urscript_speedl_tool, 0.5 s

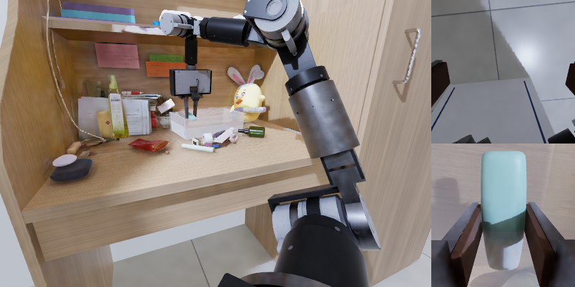R -95 134 777, -6 99 14, -87 1 -48, 25. L -355 315 -153, -3 100 -5, 28 -4 -96, 74. Base. Head -62 17. Camera 215, 0 31 95, 100 1 0

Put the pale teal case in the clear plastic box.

speedl(in_tool([0.009, 0.000, 0.056, 0.00, 0.00, 0.00]), a=5) # right
rq_move(190) # right
speedl(in_tool([0.000, 0.000, 0.000, 0.00, 0.00, 0.00]), a=5) # left
rq_move(0) # left
set_base([0.000, 0.000, 0.000])
set_head([0.00, 0.00])
